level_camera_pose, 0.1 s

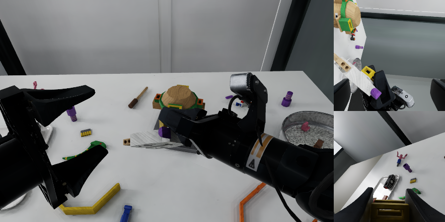R 11 247 276, -74 12 66, 54 68 49, 33. L -104 207 216, 65 8 76, 0 -99 10, 92. Camera 470, -1 65 76, 100 1 0
R503562319426512566554568549033 L474552304565508576500401510092

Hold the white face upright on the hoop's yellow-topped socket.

R500560319424510564543582538000 L474552304564508576501400509092
